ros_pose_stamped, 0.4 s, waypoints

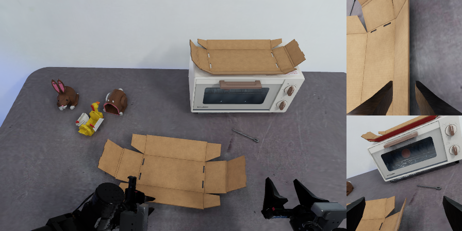R 231 -277 180, 98 14 -12, 9 -92 -37, 88. L 221 51 64, 42 -64 -64, -78 11 -62, 28. Camera 3 -5 739, 62 -1 -79, -1 -100 1
right_pose: {position: {x: 0.2306, y: -0.2767, z: 0.1804}, orientation: {x: -0.744, y: 0.091, z: -0.639, w: 0.174}}
right_gripper: {position: 0.0878}
left_pose: {position: {x: 0.2214, y: 0.0512, z: 0.0638}, orientation: {x: 0.517, y: -0.744, z: 0.424, w: 0.009}}
left_gripper: {position: 0.0276}

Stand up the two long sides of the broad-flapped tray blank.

left_pose: {position: {x: 0.2414, y: 0.0166, z: 0.0287}, orientation: {x: 0.516, y: -0.745, z: 0.423, w: 0.011}}
left_gripper: {position: 0.0269}
